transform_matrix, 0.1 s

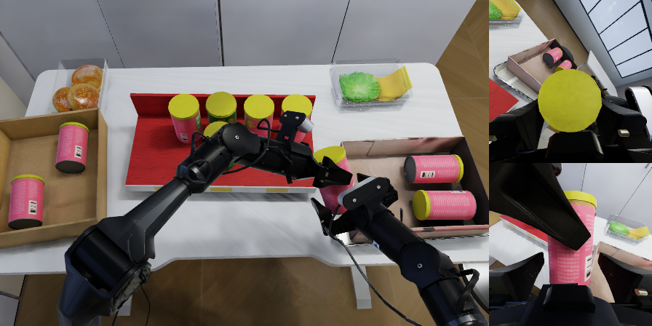R 294 -178 188, 76 36 -53, 47 -88 8, 99. L 319 -162 221, 0 -89 -46, -61 -37 70, 68. Camera -7 1 846, 48 1 -88, 1 -100 0
right matrix: 0.436 0.474 0.765 0.294 0.316 -0.876 0.364 -0.178 0.843 0.083 -0.532 0.188; gripper: 0.099
left matrix: 0.792 -0.610 0.002 0.319 -0.280 -0.365 -0.888 -0.162 0.542 0.703 -0.460 0.221; gripper: 0.068

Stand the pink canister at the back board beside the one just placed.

right matrix: 0.439 0.480 0.760 0.268 0.321 -0.874 0.366 -0.189 0.840 0.083 -0.537 0.204
left matrix: 0.788 -0.615 0.014 0.325 -0.274 -0.372 -0.887 -0.133 0.551 0.695 -0.462 0.234; gripper: 0.063
